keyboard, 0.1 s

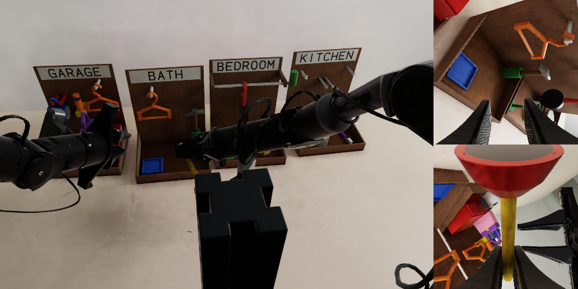R -64 421 467, -91 38 18, -37 -53 -76, 8. L -193 418 492, 31 52 80, 39 -83 39, 28. Camera 579, 0 65 76, 100 0 0

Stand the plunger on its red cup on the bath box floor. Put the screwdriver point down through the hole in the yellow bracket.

R> x8 L> d11 f4 s9 i2 e6 j2
